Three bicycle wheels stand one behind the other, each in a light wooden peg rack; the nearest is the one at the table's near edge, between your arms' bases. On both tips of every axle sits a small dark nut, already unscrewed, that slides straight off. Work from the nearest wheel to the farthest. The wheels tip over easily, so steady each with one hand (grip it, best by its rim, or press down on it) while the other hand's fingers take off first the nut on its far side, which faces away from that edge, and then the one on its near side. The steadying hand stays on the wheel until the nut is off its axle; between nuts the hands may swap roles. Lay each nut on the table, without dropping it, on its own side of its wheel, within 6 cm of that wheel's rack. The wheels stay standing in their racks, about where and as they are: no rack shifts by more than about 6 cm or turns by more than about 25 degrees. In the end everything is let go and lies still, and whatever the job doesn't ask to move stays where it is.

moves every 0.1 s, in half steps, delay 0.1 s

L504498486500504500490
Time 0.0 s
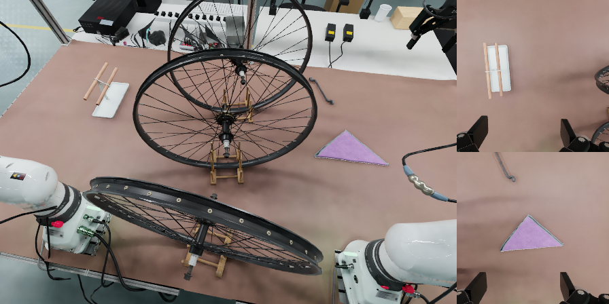C561 R643603383500600490598498481088e623548273 L389590427501600498598499480088e364547314

L510494474501506498490
L520488448501512498490
L531482420502520496500
L536478402502522496500
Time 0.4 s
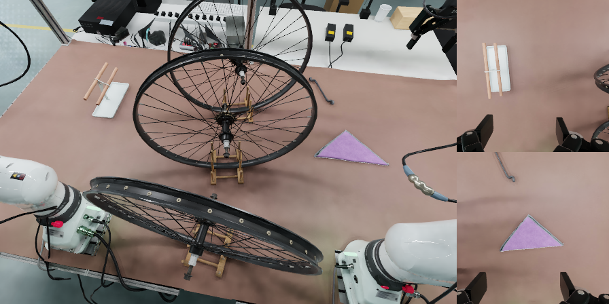C561 R643603383500600490598498481088e623548273 L391590424501600499597499477078e364547311

L540478388502526496500
L538478383500526496500
L538482383500526496500
L539486386500528496500
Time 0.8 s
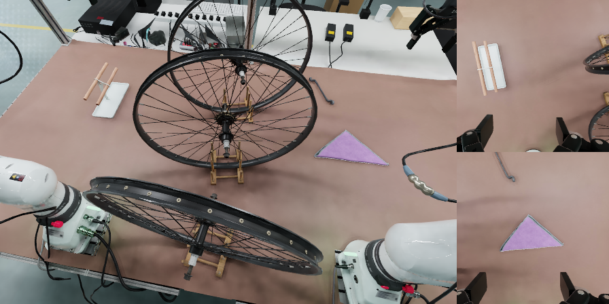C561 R643603383500600490598498481088e623548273 L397585411501600500594499466078e363545301

L540488388500528496500
L539488390498528495500
R491498491500500500466 L541488391498528495500
R484496483501502498466 L541488391498530495500
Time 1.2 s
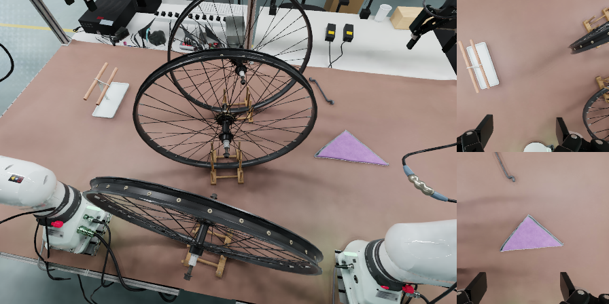C561 R643603383500600490598498481087e623548273 L403583398503600500589498454078e361545291

R476494475501502498467 L542488394500530496500
R462490460504504497485 L542488392500530496500
R451488446504506495500 L541488391500530496500
R447484435507506494500 L540490393500530496500
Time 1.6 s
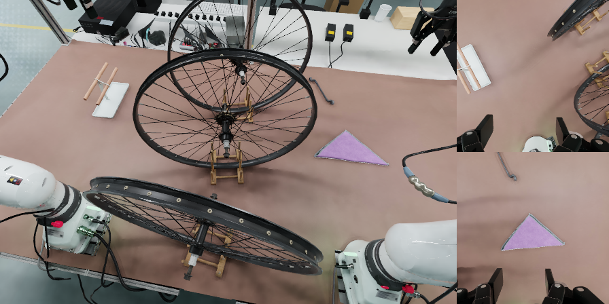C561 R639603382500599490598498480054e622548271 L410580385504600500582497442078e359546283

R445486430510506494500 L537490394500530496500
R446492428510506494500 L538492392500530496500
R449498429511506492500 L535492393500528496500
R448504431511506492500 L535492393500528496500
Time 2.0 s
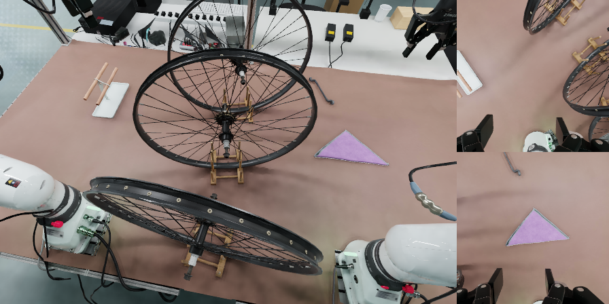C561 R631601374501600492598497479054e619546261 L417578372505600500573497432078e357547276

R449508434512506493500 L534492392500528496500
R451508435512506493500 L533494394500528496500
R453512436514506493500 L531494393501528494500
R451514435513506495500 L529496392501528494500
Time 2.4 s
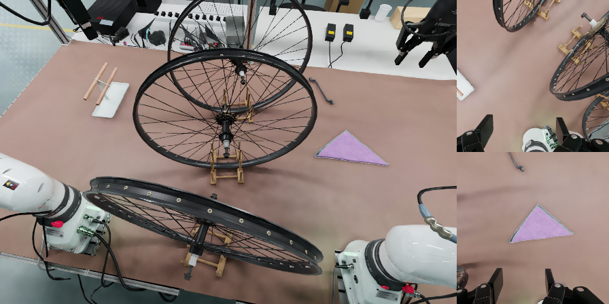C561 R623602367504600496597496477054e617546251 L423575359506600500564496423078e354549270

R453514436513506495500 L528496394501528494500
R450516437514504498500 L526496393501528494500
R448518438516504499500 L526496393501528494500
R447520439515504501500 L526498395500526496500
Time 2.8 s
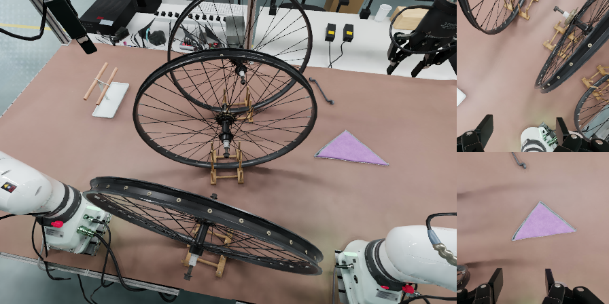C561 R616604360506600500597494476054e615547240 L429574345509600500553496416078e350551265

R443522438516502503500 L524498394500526496500
R443522438515502505500 L524498394501528494500
R444522440514502507500 L523498396501528494500
R442522439516502508500 L521500395501528494500
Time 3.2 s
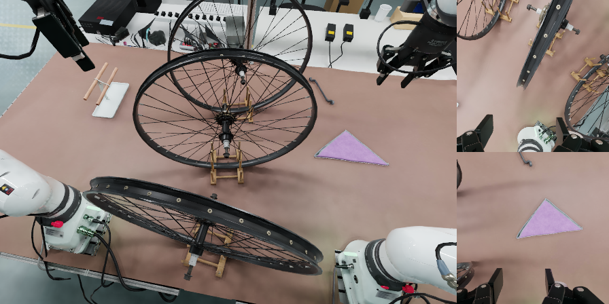C561 R608607353506600505597496476054e614549230 L434572332511599500543496410078e347554261

R442520441515500510500 L522500393501528494500
R443520442515500510500 L520500397501528494500
R447518444513500510500 L518502402503526495500
R452514451513500510500 L512502413500522496500
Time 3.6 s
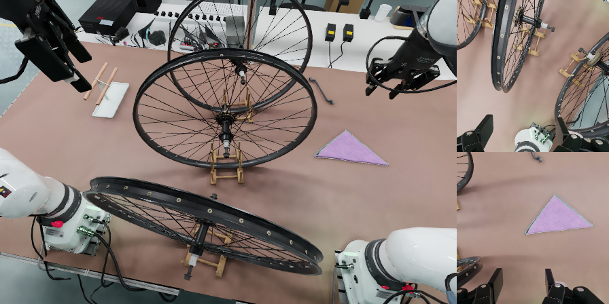C561 R600610347502600509598500478054e615552222 L439571318513599500531496405078e343555259

R461512457511500510500 L508504426500520496500
R466510464511500510500 L505506438500518496500
R471506468509502509500 L502506450499516497500
R475504473510502507500 L501506456499512497500
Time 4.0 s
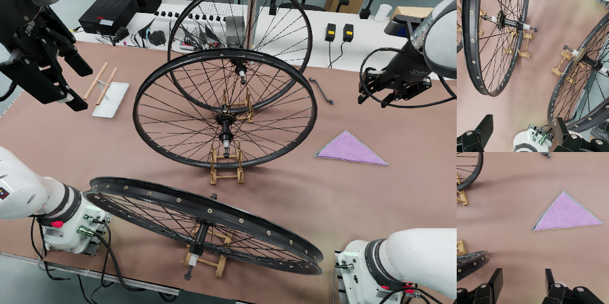C561 R596612343499599512598503480054e615554216 L442570309514599500523497403078e341557257

R480502477508502506500 L499506464499510497500
R481502480508502506500 L498506468499510497500
R481502480507502508500 L498504468499510497500
R481500480507502508500 L498504468497510496500
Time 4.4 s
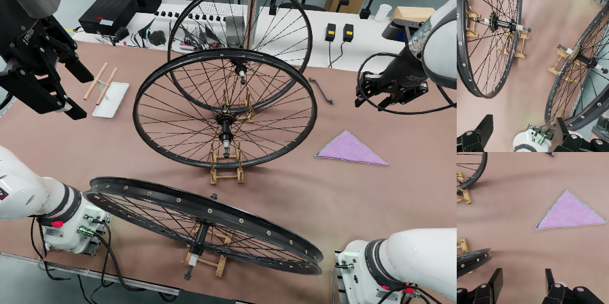C561 R594613341498599513598504480054e616555214 L443571306514599500520497402078e341557257

R481500480507502508500 L498502466498508495500
R483498481508502506500 L497502470500508496500
R486498482506502505500 L496504476500506496500
R489498486506504505500 L493504481499506497500
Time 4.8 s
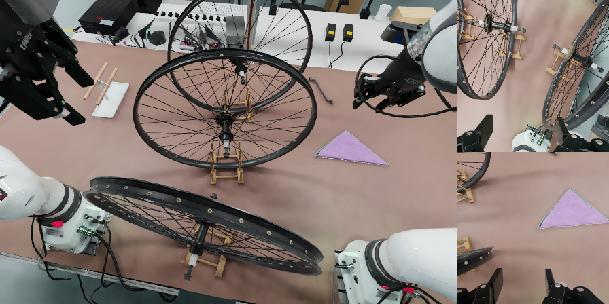C561 R593614340497599514598506481054e616556213 L443571304515599499518497402078e340557257

R491496487506504505500 L494504484
R490496489506504505500 L493504486
R491496487506504505500 L495504487
R491496487505504504500 L495504487
R491496487505502504500 L495504487
R491496487505502504500 L495504487
R491496487505502504500 L495504487
R491496487505502504500 L493506488
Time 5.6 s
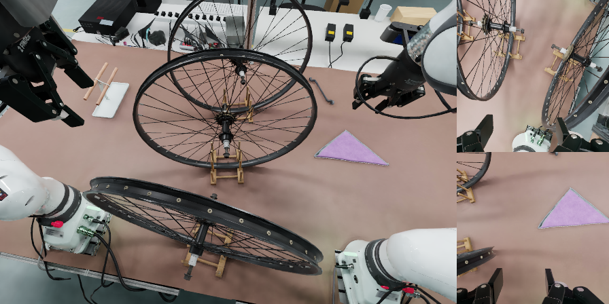C561 R592614340497599514598506481054e616556212 L443570303515599499516496401078e340558256

R491496487505502504500 L493506492
R493496488505502503500 L492504494
R495498491505502503500 L495502497
R498498495 L496502498
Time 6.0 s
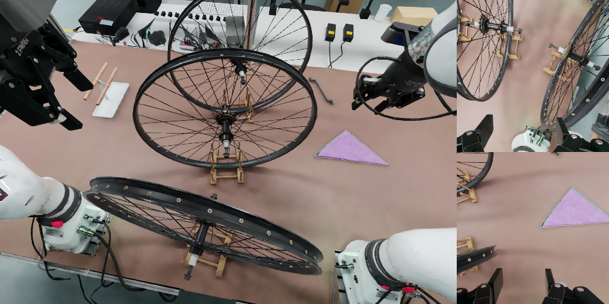C561 R591613339495599515598508480054e616557210 L443571302516599499516496401078e339558256

L496502498
L496502498
hold
hold
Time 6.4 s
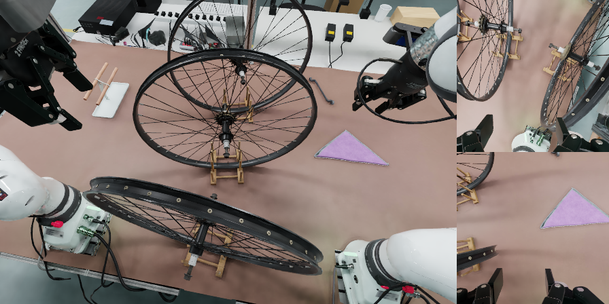C561 R591613338495599516598508480054e616558209 L443571302516599499516496401078e339558256

hold
hold
hold
hold
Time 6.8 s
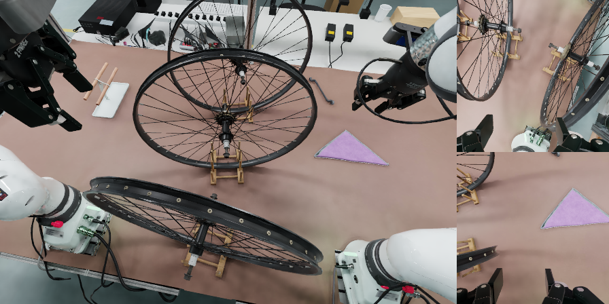C561 R591613338495599516598508480054e616558209 L443571301516599499516496401078e339558255

hold
hold
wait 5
R489504495501500503500
R477508489503498504500
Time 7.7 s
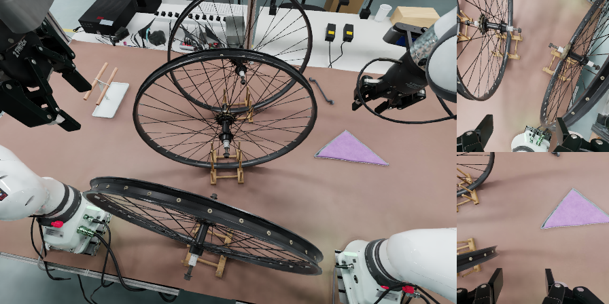C561 R591613338494598516598509480054e617558209 L442571302516599498516496401078e339559255

R454516476506496510500
R433522464509492513500
R427524454511492514500
R425526449513492515500
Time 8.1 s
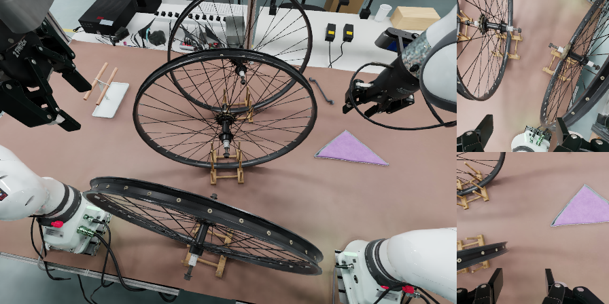C561 R582616336487598518597516483054e619560206 L442571302516599498516496401078e339559255

R426528447512492517500
R427528448512490517500
R427530448511490519500
R426530447508490520500
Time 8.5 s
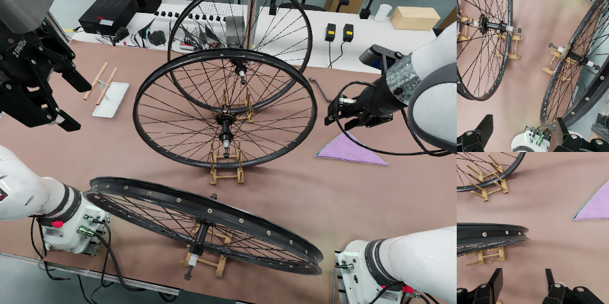C561 R570620329477595522596526489054e623565200 L442571301516599498516496401078e339559255

R426530447508490520500
R426528447506490520500
R426526447503490521500
R426524447503488521500
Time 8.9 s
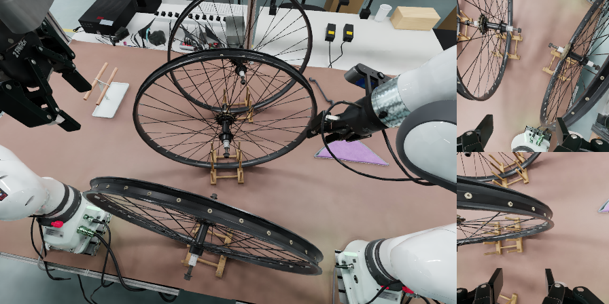C561 R557625322465591522593537494054e630568197 L442571301516599498516496401078e339559255

R423522448500488522500 L501500498
R421520447498488523500 L503502495
R421518447496488522500 L503502493500502500500
R419516446492486521500 L508506477501508498500
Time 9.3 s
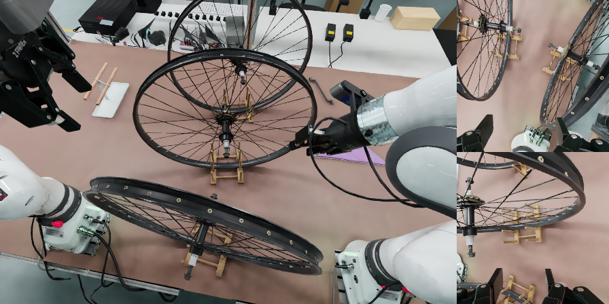C561 R545628314452586518587549497054e636569197 L442571301516599498515496401078e338559255

R417514447490486522500 L514512465502516496500
R413514450488486521500e512474535 L516516457504520497500
R410514453484486519500e500460547 L520518448504524495500
R407516458483486516500 L524518445506526492500
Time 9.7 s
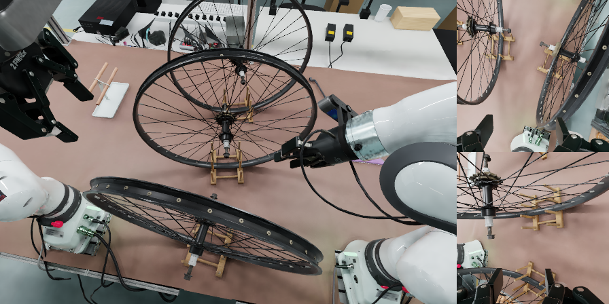C561 R534629306441580512580560497054e640568200 L444573295516599496506495400078e337559256

R403516461481486513500 L527518444507528490500
R399514461478486514500 L527514444507526490500
R391512459474488512500 L526510441507526490500
R389510463474488512500 L527506444507524490500
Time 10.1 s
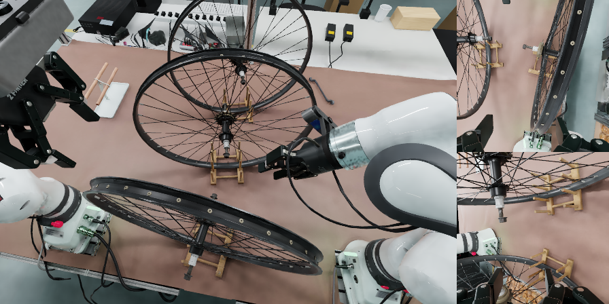C561 R522631299434575502574566493054e640563206 L447574285517598494491496401078e334560256

R387516464473490510500 L528514447507524490500
R385522468473490510500 L529522454507524490500
R387526468473492510500 L530530456506524492500
R392536475479492508500 L524540472505516494500
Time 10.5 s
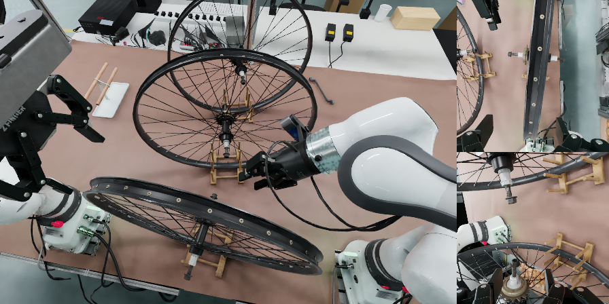C561 R509633293429570492570569484054e635556217 L450576277519598493478497403078e332560256

R403540481484492506500 L520544485505510494500
R416542485489494504500 L518542495505504494500
R426536487491494505500 L515536501505502494500
R436528490494494504500 L513530502505500494500
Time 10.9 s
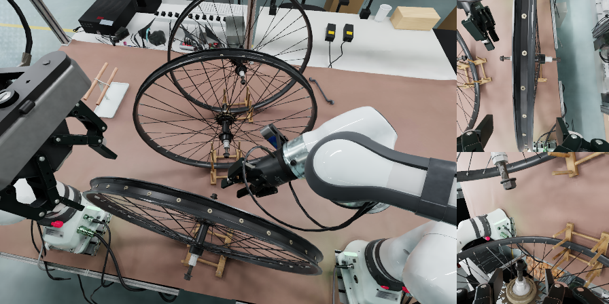C561 R500639291427567487568570479054e629551226 L452582275519598493473498404078e331561256

R449518491495492502500 L511520501504500495500
R455514492496492503500 L511516501503500495500
R457512493499494502500 L511514501503500495500
R459512494501494503500 L513514502503498493500
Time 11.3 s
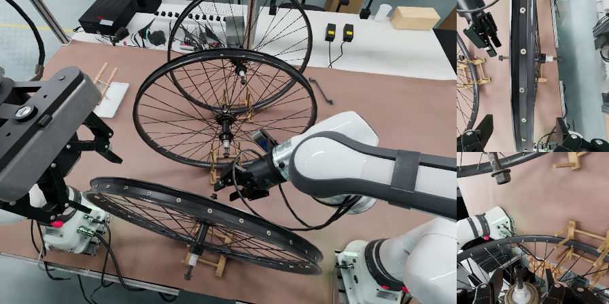C561 R496642291427567485568569477054e625549231 L452585275519598492473498404078e330562255

R460514492501494503500 L511514501505498494500
R459514489501492503500 L511514501505498494500
R460514492501492503500 L509514500505500494500
R463512494499492502500 L509510500504500495500
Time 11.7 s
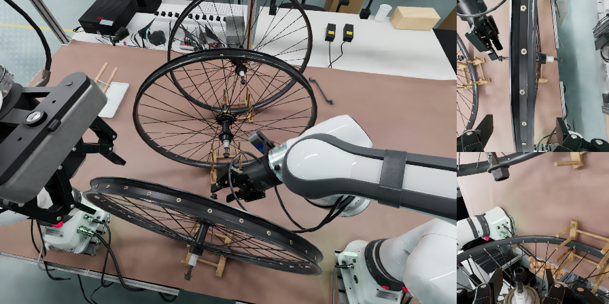C561 R494644290427567485568570477054e623548233 L452587275519598493473498404078e330562255

R467508495499494502500 L509508500504500495500
R469504494501494503500 L511504501503500495500
R471502495501494503500 L511502501503500495500
R474500494501494503500 L510502502503498493500
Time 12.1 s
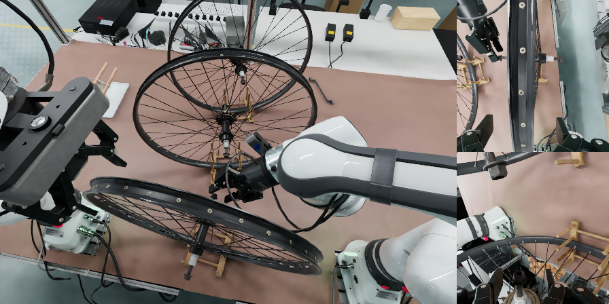C561 R493645290427567485568570477054e622548234 L452588274519598492473498404078e330562255

R474500494501494503500 L510500502505498494500
R476500495501494503500 L508500502504498495500
R475502492501494503500 L508500502504500495500
R475502492501492503500 L508500502504500495500
R477502493502492501500 L508500502504500495500
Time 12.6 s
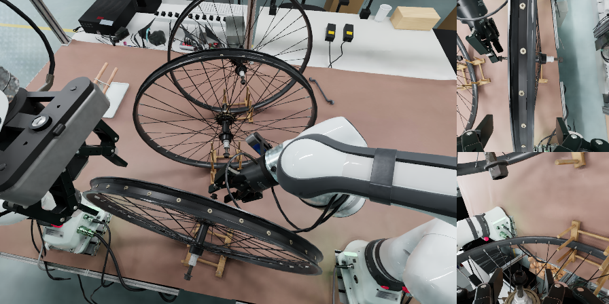C561 R493644290427567485568570477054e621548234 L453588275519598493473498404078e330562255

R477502493502492501500 L508500502504500495500
R477502493500494500500 L508500502504500495500
R476502495500494500500 L506500501
R476502495500494500500 L504502502
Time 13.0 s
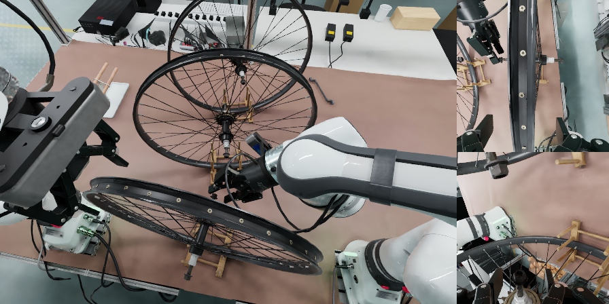C561 R493645290427567485568570477054e621548234 L453588274520598493473499404078e330562255

R476502495500494500500
R476502495500494500500
R476502495500494500500 L500500504
R479504497500494500500 L501500503
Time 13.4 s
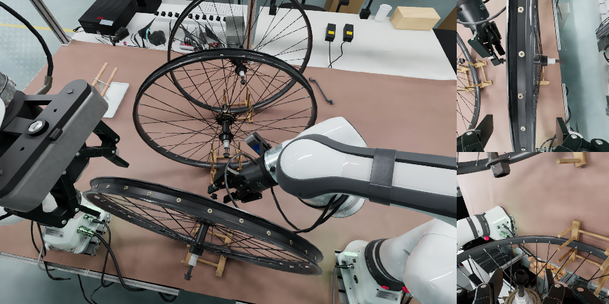C561 R491644289427566485568570477054e621548235 L453588274521598494473500404078e329563254

R486504498
R493504501
hold
hold
